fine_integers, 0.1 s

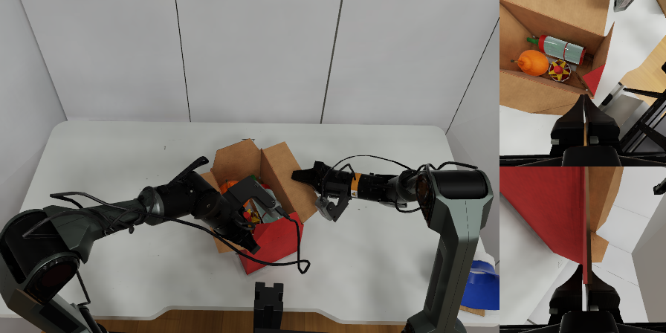R 395 -94 137, 37 88 -28, -17 37 92, 3. L 227 36 167, 21 -31 -93, -76 -65 4, 0. Camera -235 9 980, 62 1 -79, 2 -100 0
39478,-9359,13701,1125,22309,15652,263,22650,3566,16655,26372,-12066,4875,0

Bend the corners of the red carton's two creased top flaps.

39497,-9373,13713,1133,22301,15650,0,22388,4829,16227,26463,-9497,4020,0
